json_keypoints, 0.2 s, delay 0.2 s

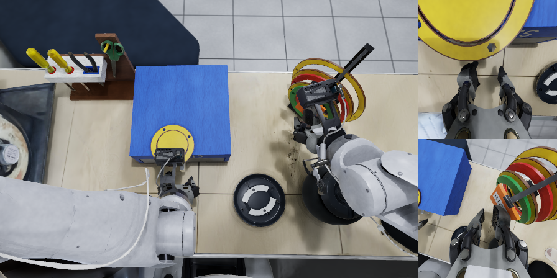R 448 -176 201, 68 21 -70, 30 -95 1, 17. L 317 113 58, 48 1 -88, 3 -100 0, 40. Camera 240 37 753, 28 0 -96, 1 -100 0
{"right": {"points": [365.9, -201.7, 284.9, 442.0, -158.7, 200.5, 453.3, -194.2, 200.9]}, "left": {"points": [258.8, 111.4, 163.3, 317.5, 83.2, 58.1, 315.8, 143.2, 58.1]}}

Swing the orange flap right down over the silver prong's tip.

{"right": {"points": [370.4, -207.0, 271.5, 446.2, -164.2, 186.7, 457.3, -199.9, 186.9]}, "left": {"points": [259.0, 111.6, 163.4, 317.9, 83.6, 58.3, 316.1, 143.2, 58.3]}}
